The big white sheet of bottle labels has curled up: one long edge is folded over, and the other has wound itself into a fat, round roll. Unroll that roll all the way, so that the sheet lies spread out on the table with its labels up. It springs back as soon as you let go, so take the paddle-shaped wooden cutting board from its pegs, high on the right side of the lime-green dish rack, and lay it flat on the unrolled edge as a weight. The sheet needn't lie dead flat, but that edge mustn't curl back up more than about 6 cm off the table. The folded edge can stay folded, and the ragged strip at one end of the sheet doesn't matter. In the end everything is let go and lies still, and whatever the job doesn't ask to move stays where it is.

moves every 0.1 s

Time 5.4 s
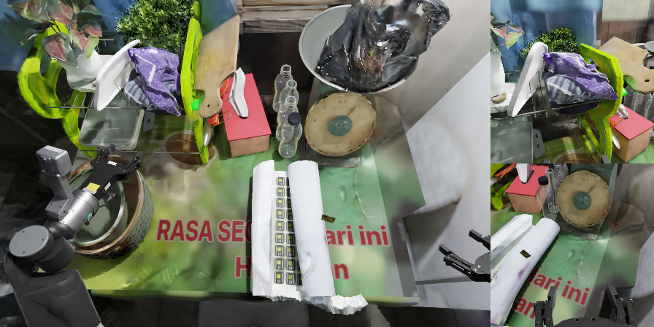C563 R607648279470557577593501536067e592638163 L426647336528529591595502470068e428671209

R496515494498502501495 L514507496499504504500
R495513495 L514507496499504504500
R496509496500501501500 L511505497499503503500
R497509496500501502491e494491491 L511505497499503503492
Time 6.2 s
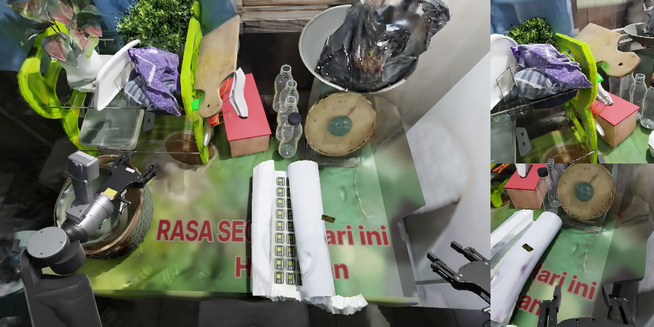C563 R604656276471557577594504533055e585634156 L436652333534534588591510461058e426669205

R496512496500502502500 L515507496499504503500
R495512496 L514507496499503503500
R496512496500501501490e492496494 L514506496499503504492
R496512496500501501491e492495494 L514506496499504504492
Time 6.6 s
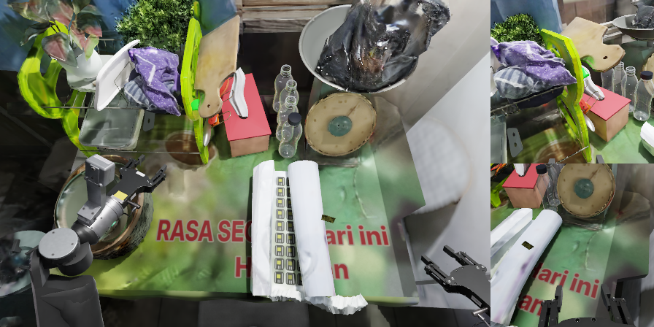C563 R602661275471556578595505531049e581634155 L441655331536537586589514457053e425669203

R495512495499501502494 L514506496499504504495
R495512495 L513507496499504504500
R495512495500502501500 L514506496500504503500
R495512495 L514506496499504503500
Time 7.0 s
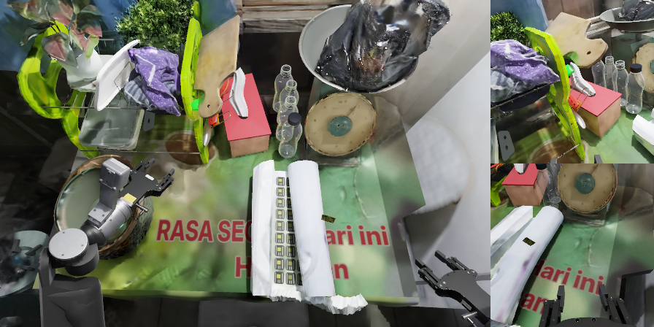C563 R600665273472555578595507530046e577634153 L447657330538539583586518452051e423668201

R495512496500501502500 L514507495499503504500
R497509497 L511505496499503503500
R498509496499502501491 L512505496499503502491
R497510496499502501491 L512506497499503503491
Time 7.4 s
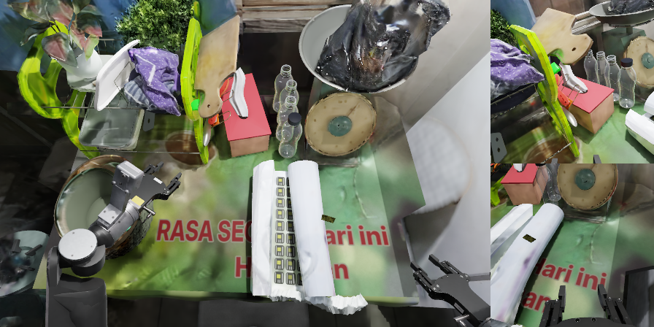C563 R599669272472555579596508528040e574634152 L451660328540542582583521449045e422667201

R495512496500501502494 L514507496499504504494
R495512496 L514506496499504504500
R496512495500502501500 L514506496499504504500
R496512495500502501500 L514506496499504503500
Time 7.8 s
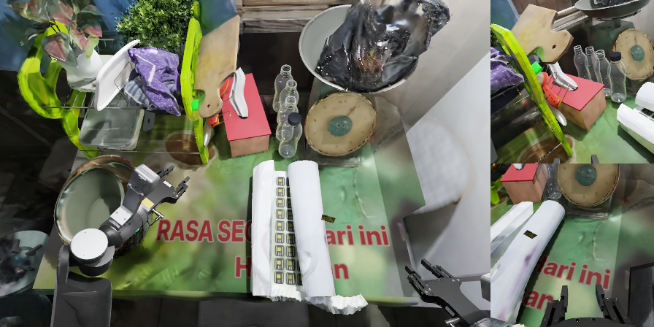C563 R597673271473554579596510527037e571634151 L456662327542545579579525444042e420666200

R495512496500502502500 L513506496499503503500
R497509497 L510505497499502503500
R497509496499501501491e499492496 L511505496499503503492
R496510495499501501491e499490495 L512506496500504503492
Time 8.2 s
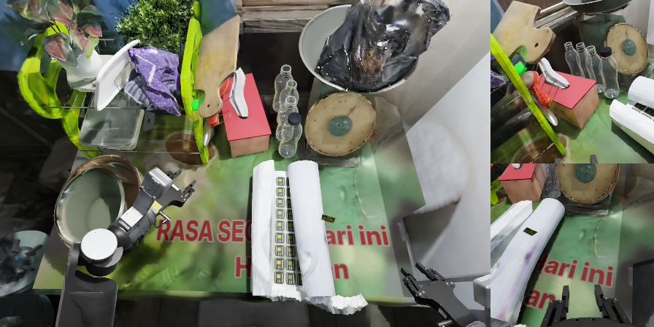C563 R596677269473554580596511525031e568633150 L461665325543548577576527441037e418666201

R494511494499501501494 L514506496500504503495
R495511495 L514507496499503504500
R495511495500502501500 L514506496499503504500
R495511495 L514505496499504503500
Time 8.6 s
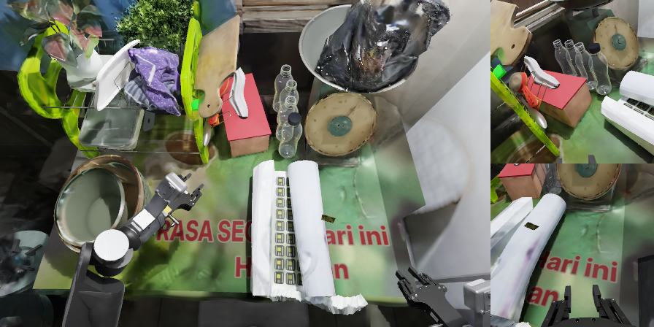C563 R594681268474554580596512523028e566632149 L466667323544551574572531437035e417665201

R495511494500502502500e498491496 L514506496499504503500
R496508495e501490496 L510505497499503503500
R494509494499500501491 L511504497499503503491
R493508495500501500491 L512505497499503503491
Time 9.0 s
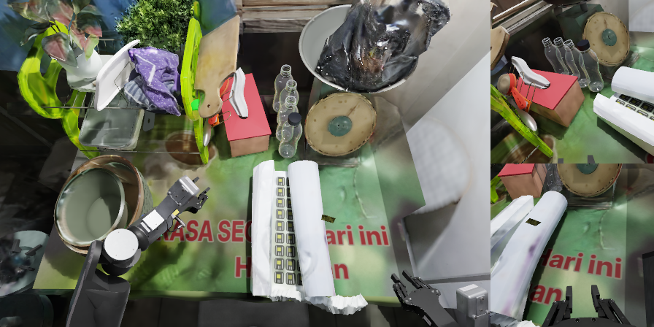C563 R591684266474553581597513522022e565629148 L470670322544554572567533434029e415665203

R493509494500502500495 L514505497499503503494
R493508493e495491496 L513506497499503503500
R493507494e498489496 L514505496500504503500
R492508493500501501500 L513506496500504503500
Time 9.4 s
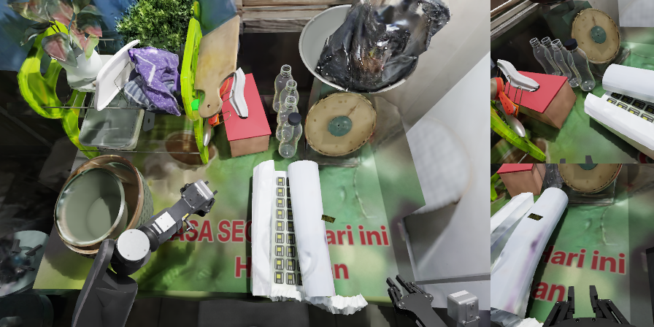C563 R589687264476552582597513521019e562627147 L476672320545556569563535430026e414665205

R492508493 L513507496499503504500
R495507494 L510505498499502503500
R494506494500501500492e499490496 L511504498499503502491
R492506494500502500492e498487495 L512506497499503503491
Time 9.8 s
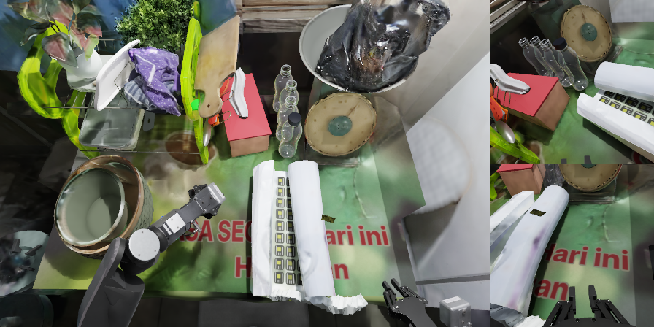C563 R586689262477552582597513519015e560625146 L480674319545559567559537428021e413665208

R490507492500501500495 L513507496499504504494
R490505492 L514507496499504503500
R491506492 L513507497499503503500
R491506493500502500500e497487496 L513507496499503503500
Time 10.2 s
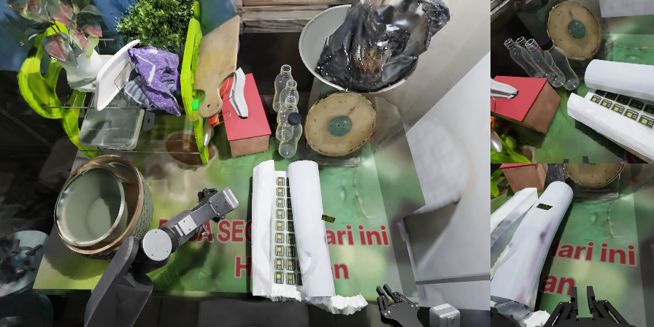C563 R583692260478551583598512518012e557622145 L485677317546562564554539425017e413665211

R491505493e499486496 L513506496499504503500
R491505493 L510505497499503503500
R492504494500501500500 L510505498499502503493e506503505
R491504494 L512506497499503503493e507504505
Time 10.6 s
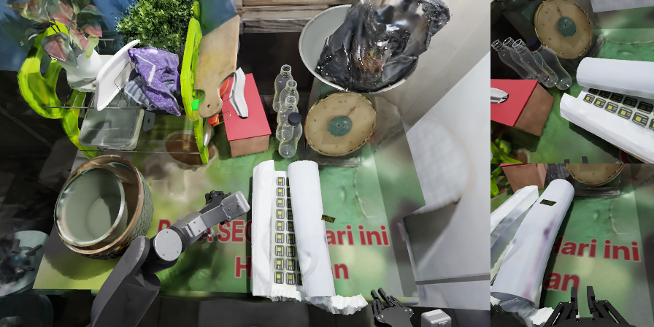C563 R579693257479551583598512517012e556618144 L489679316545565562548540422013e413665214

R490505493500501500500e501487497 L515506496499503502500
R491505493500501499500e504485497 L514506496499503502500
R489506491500501500500 L514506496499503502500
R489505492 L514507497499503503500
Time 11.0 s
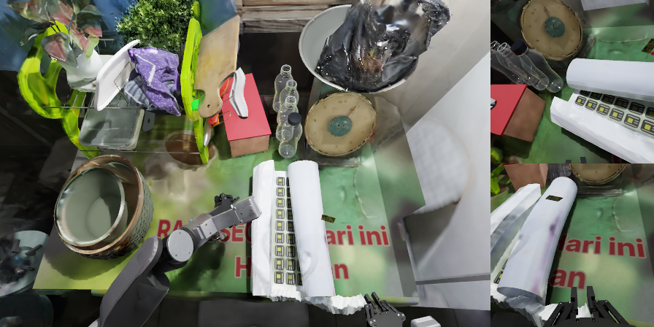C563 R575695255481550584598510516012e555614143 L495682314545567559544541420011e415666217

R490505493500501500500e502489498 L515507496499503503500
R493504495e508488498 L511504497499503502500
R490505494499500500494 L511504497499503502500e510504503
R490505494500501499494 L512505498500502503500e512506502
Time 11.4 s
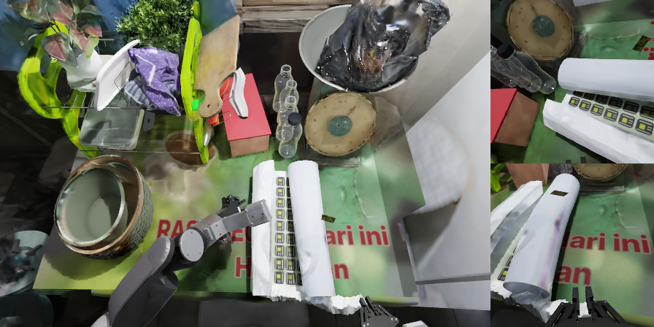C563 R572696253482550584598509515005e556611143 L499684313544569557539543418011e417667220

R489504494 L516506496499503501500
R489504495e509490499 L515507495499503502500
R490505495500502500500e514489499 L513507496499503503500
R487506493 L515506496499503502500
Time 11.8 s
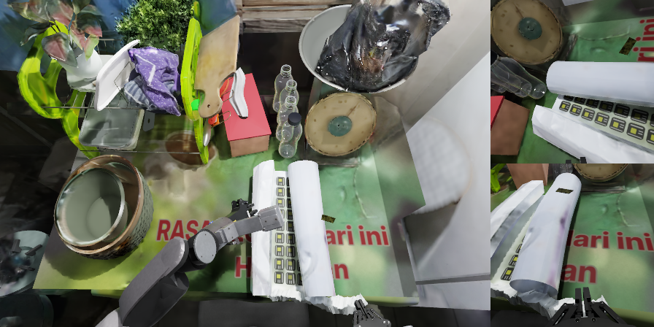C563 R568698252484550585599508513002e557609143 L504687311544571555534543416011e420668222

R487506493 L514506497499502502500e513505503
R492503496 L511505497499502502500e514506499
R492503497500501499496e511494500 L513505496499503501500
R490504497e515493500 L513506496499503502500
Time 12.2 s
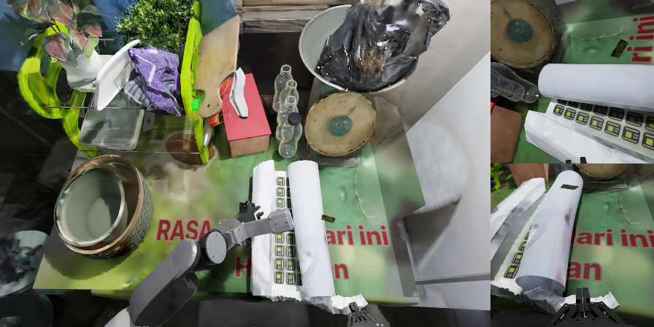C563 R564699251486550586599507512000e557607142 L509689310543573553530543415011e424670223

R485505495500500501500 L514506496499503502500
R487504496 L514505497500502502500e514504501
R489504496500502500500e508497500 L514506496499502502500e516505498
R490503497e513497501 L515507494498502501500
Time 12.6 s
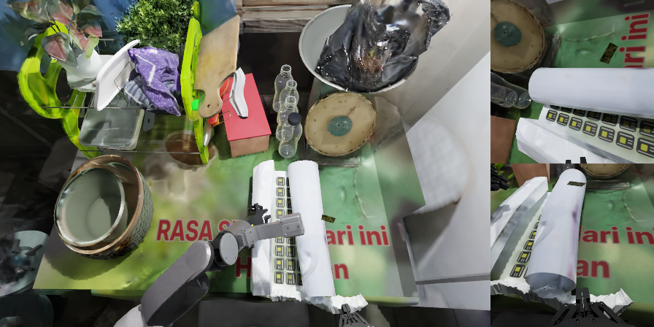C563 R560701250488549586599507510000e560606142 L514691308542575551526544414011e428671225

R488504496 L512506496499502502500
R491503497 L509504498
R493503498500501499500e511499501 L509503498500502501495e511503498
R493502499e515500502 L508503498500502501495e512503496
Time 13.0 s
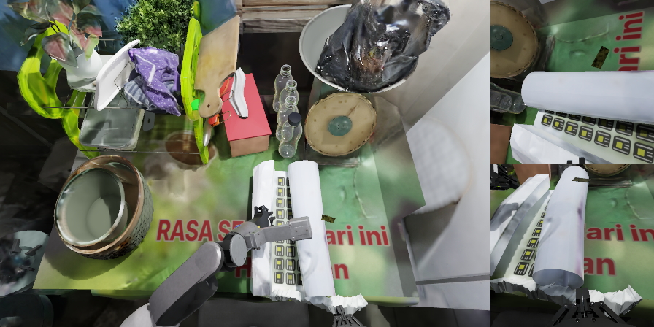C563 R557702249489550586599506509000e562606143 L517693307542576550523544413005e431671225

R490502498 L509504497
R493502498 L507504498499501501500
R495502499 L507503497
R495502500e511501502 L506502499500501501500
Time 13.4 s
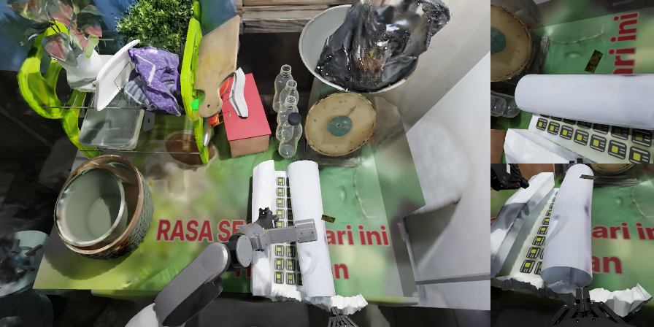C563 R554703249489550586599506509000e564606143 L520694306541577549521544413002e434672225

R496501500e514501502 L505502499
R494501499 L505502499499501501500e509502497
R495501500 L504501499e509502497
R496501500 L505502498
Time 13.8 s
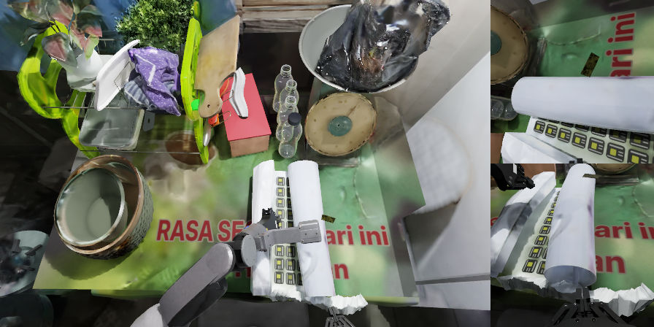C563 R552703248488550586599506510000e567607143 L521695306541578548520543412002e436672225

R497501500e509501502 L503502499
R498501500500501500500e511501502 L504502499500501501500
R496500500 L503501499
R497500500 L503501499500501500496
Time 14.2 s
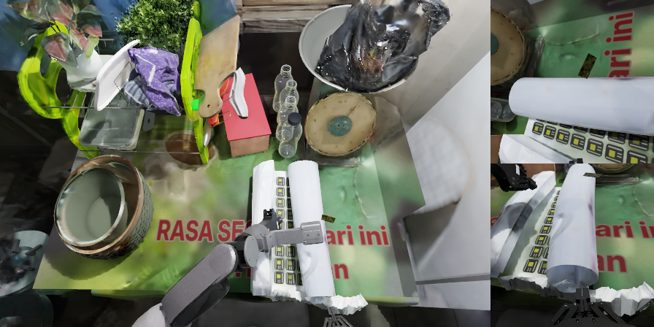C563 R552703248489550586599506509000e570607144 L522696305541578548519544412001e437672225

R497500500 L503501499
R497501500 L504501499
R497501500e507502502 L504502498499501501500
R498501501e508502502 L504502499
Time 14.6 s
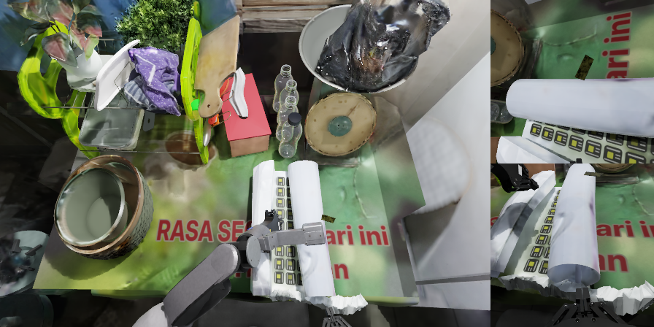C563 R551704248489550586599506509000e570607144 L523696305541579547518543412000e437672226

R496500500500500500500 L504501500
R497501500 L504501499
R497501500 L502501499
hold
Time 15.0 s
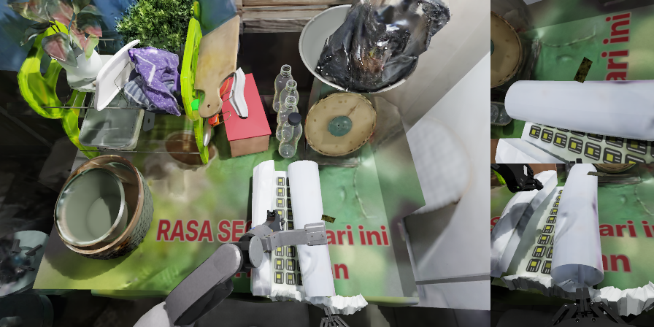C563 R550704248489550586599506509000e571608144 L524697305541579547517543412000e438673226

Re506501502
Re506501502
hold
hold
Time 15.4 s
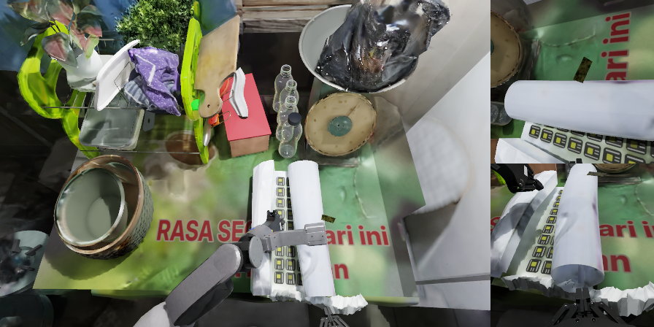C563 R550704248489550586599506509000e572608144 L524697305541579547517543412000e438673226

hold
R500501502 L502505502
R499501505 L503511503
R498501507 L502515503
R499500506 L501511502
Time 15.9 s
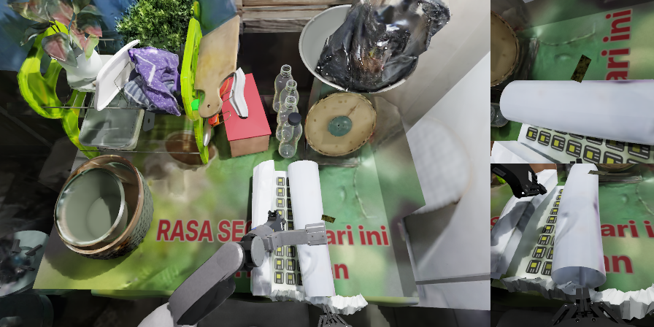C563 R549705250489550586599506509000e572610144 L525701306541579547517543412000e439673225

R499499506500501499500 L501510502
R499500506e508505503 L503512504
R498500508499500500500e511506504 L503515504
R497500508 L502514503
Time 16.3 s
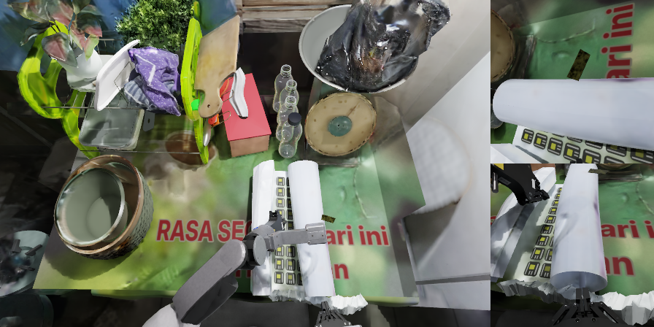C563 R549705252490552585600506508000e574612145 L526706307541579547517544412000e441673223

R498499508 L502514503
R498500507 L502514503
R498500506 L502512503
R498500505e508506504 L502512503
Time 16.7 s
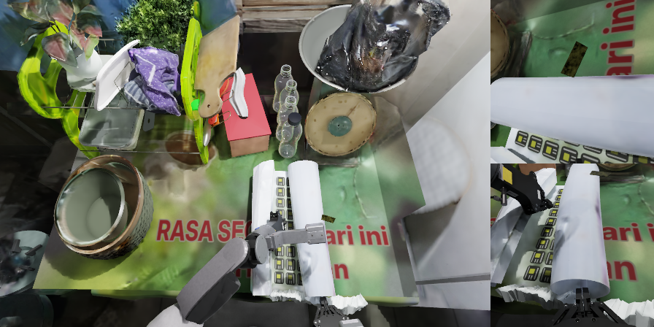C563 R548706254490552585600506508000e574614145 L528711308541579547517543412000e442673222

R498501505499500500500e510506504 L503512503e499499505
R498502505 L503512502e497499506
R499500505 L502511503
R500500504 L501510502
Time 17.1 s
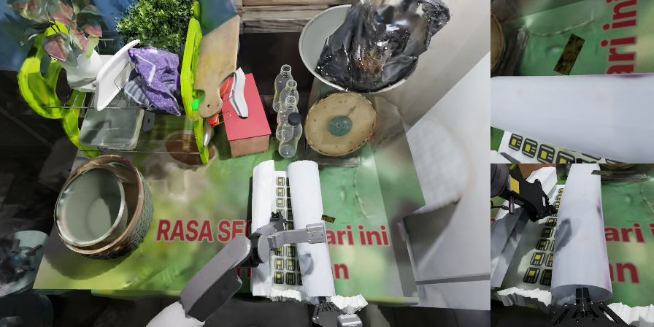C563 R548706256490553584599506508000e576616146 L529715309540579547518543412000e442673224

R500501503 L502508502
R500501503e509504504 L503507502
R500501502e511504505 L502507502e497499506
R499501502 L502506501e496499507
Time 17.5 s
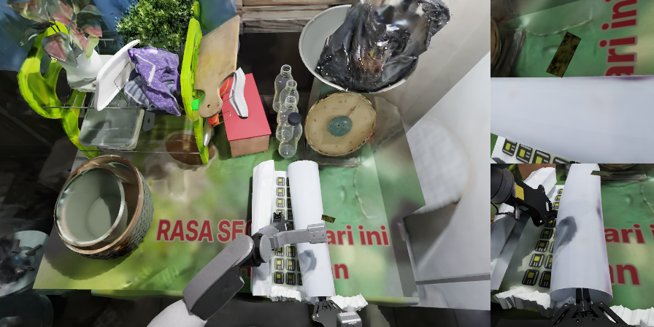C563 R548707257490553584599506508000e578617147 L530718310541579546518543411000e443673224

R499501502 L499505502
R499502503 L500505501
R500502503 L500505501
R500502503499501500500e509505505 L501505501
